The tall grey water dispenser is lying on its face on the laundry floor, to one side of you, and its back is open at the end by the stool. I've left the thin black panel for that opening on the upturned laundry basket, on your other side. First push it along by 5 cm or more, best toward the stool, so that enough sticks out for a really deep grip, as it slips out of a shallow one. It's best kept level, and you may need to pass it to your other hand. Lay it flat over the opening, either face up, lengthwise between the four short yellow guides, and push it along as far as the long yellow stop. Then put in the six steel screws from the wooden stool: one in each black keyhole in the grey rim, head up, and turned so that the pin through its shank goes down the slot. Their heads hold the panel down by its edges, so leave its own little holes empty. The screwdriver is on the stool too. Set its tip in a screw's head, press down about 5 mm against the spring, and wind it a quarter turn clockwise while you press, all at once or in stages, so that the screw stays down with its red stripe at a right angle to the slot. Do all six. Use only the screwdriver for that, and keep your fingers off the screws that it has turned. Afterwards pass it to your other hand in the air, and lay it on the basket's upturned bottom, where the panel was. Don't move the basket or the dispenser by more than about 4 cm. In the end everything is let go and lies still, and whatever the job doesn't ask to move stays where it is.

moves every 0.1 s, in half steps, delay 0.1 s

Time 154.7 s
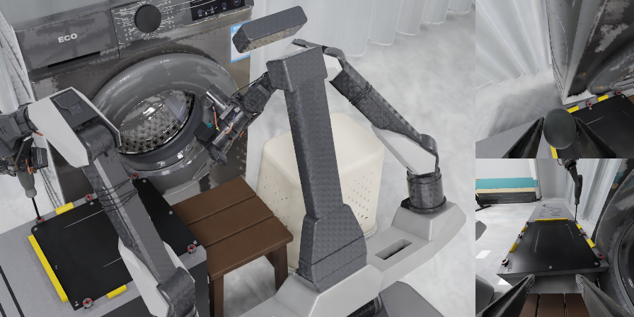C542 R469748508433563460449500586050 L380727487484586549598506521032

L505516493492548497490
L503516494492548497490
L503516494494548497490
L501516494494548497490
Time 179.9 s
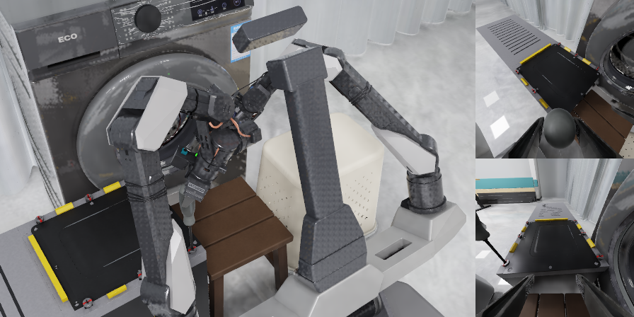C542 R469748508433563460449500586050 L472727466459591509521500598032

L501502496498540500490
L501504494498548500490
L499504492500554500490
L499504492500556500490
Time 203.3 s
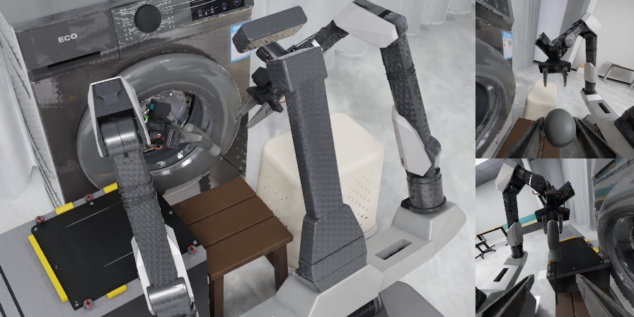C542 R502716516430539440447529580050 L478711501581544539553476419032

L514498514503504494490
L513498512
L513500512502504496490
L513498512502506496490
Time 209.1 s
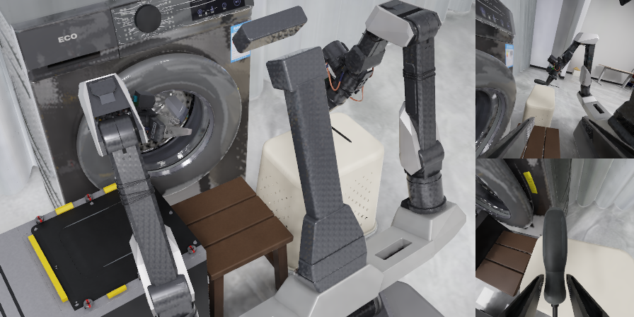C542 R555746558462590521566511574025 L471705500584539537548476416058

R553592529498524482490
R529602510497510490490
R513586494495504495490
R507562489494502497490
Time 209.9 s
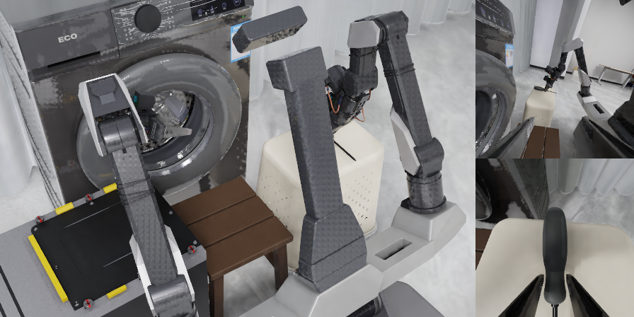C542 R564768565477594527579502562025 L471705500584539537548476416058

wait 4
R502510500
R502518500
R504522497
R504516497
R502512498
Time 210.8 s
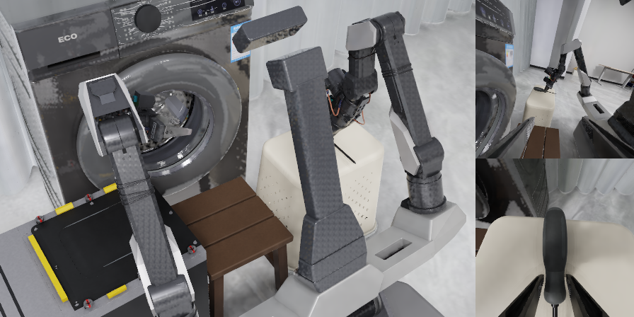C542 R565771565477594527579502562025 L471705500584539537548476416058

R502514500
R502516498500500498490
R502516496
R500514498
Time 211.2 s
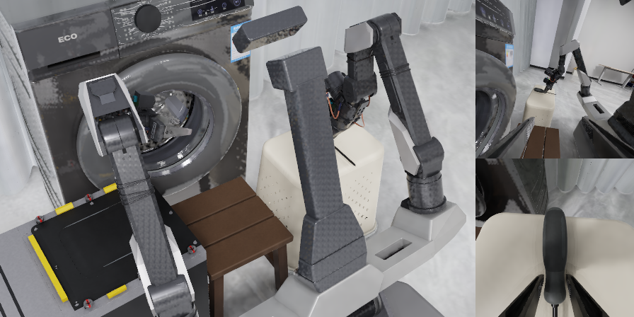C542 R565773565478594527579501562025 L471705500584539537548476416058

R500508500
R502504498
hold
hold
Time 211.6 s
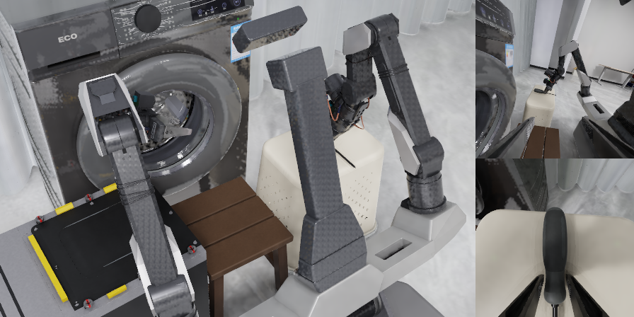C542 R565774565478594527579501562025 L471705500584539537548476416058

hold
R500500500500500500523
R500500500500500500523
R500500500498500500519
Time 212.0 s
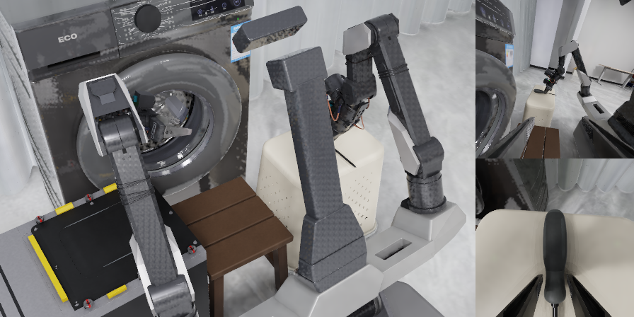C542 R565774565478594527579501562035 L471705500584539537548476416058

hold
hold
hold
hold
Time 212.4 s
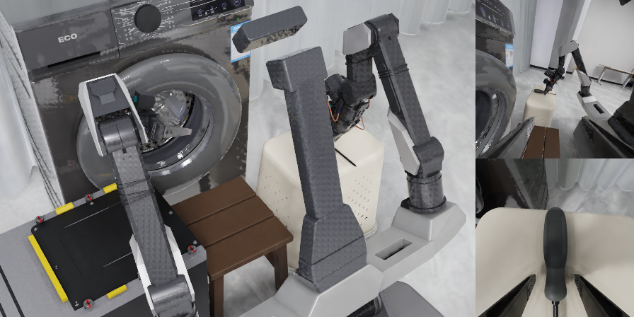C542 R565775564478594526579501562046 L471705500584539537548476416058

hold
hold
R502488498
R504478497
R507448491
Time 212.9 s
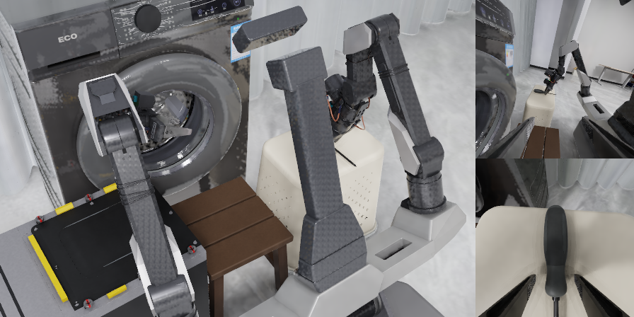C542 R566774563479594525579501561046 L471705500584539537548476416058

R514426484
R516410484
R516408484506500503500
R511430489506500503500
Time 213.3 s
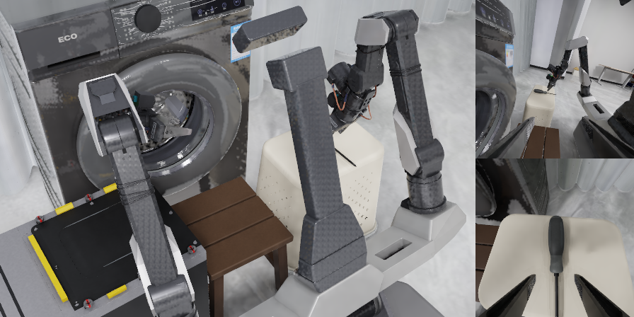C542 R568762560479595524579502561046 L471705500584539537548476416058

R506450497506500503500
R502474498
R500488502
R499496504
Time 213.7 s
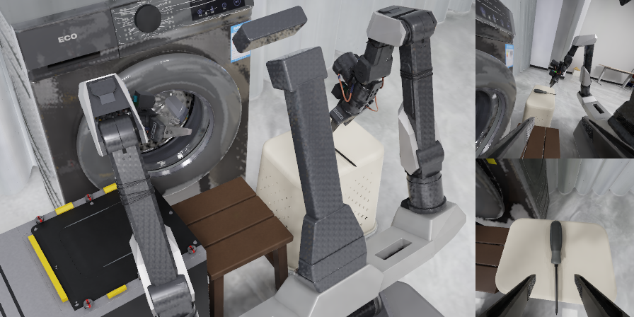C542 R570754558479594526579501561046 L471705500584539537548476416058

hold
hold
hold
hold
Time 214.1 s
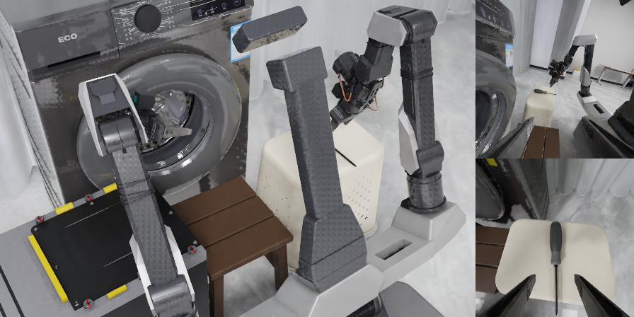C542 R570754558478594526579501561046 L471705500584539537548476416058

hold
hold
hold
hold
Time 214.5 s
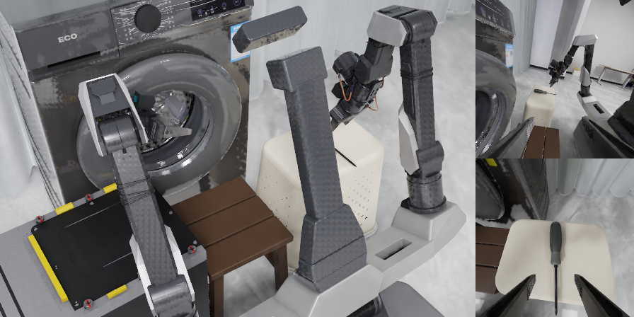C542 R570754558478594526579501561046 L471705500584539537548476416058

hold
hold
hold
hold
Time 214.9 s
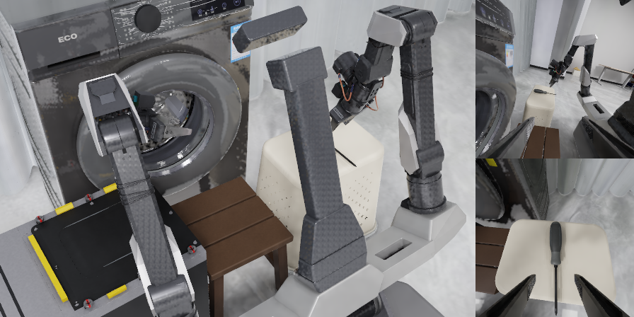C542 R570754558478594526579501561046 L471705500584539537548476416058

done
